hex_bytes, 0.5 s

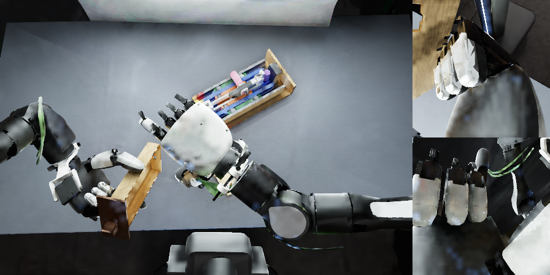R -83 585 165, -78 62 -6, 49 54 -68, 90, tips 34 131 70, 36 15 81, 25 72 4, 39 72 -9, 55 69 -26. L -155 705 107, 95 24 19, -6 77 -64, 76, tips 24 -122 73, 30 -21 76, 17 -69 6, 32 -69 -7, 46 -70 -20. Camera 867, -2 96 29, 100 2 0

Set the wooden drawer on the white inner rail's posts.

77D8078B38607E87FA0677FD80C7FE7FD7F38008008008008008008008008008008FD5A98B6B40722522ABD800800800800800800800800800800800800800800800
